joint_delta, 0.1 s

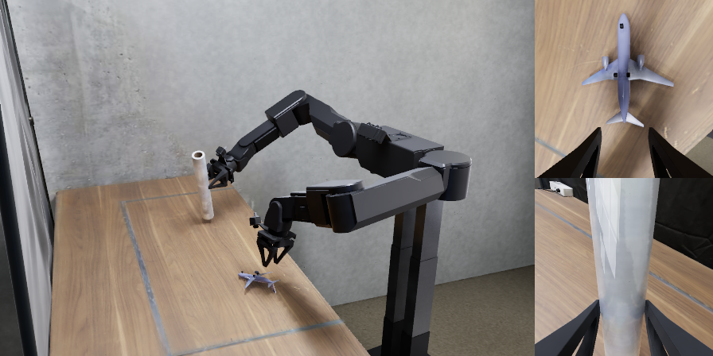R joints -15 96 45 -89 -68 19 -19, 522 -516 172, 89 33 -32, 41 -88 23, 42. L joints 90 -10 -110 102 83 23 -67, 516 -36 90, 21 -4 -98, -93 -32 -19, 45. Torso joints 60. Base. Camera 1169 1185 852, -44 -83 -34, -89 47 0

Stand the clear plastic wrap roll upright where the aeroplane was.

R511520548494453487383458 L500500500500500500500501 B500500500
